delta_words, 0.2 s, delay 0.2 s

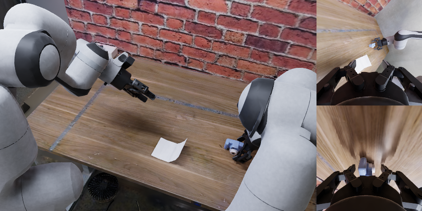R 322 955 712, -37 88 30, -36 17 -92, 85. L -36 756 803, 79 59 -19, 38 -70 -60, 85. Camera 981, 0 70 71, 100 0 0

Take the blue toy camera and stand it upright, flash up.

R up 7 near 1 tipaway 0 open 1 L tipaway 0 open 1
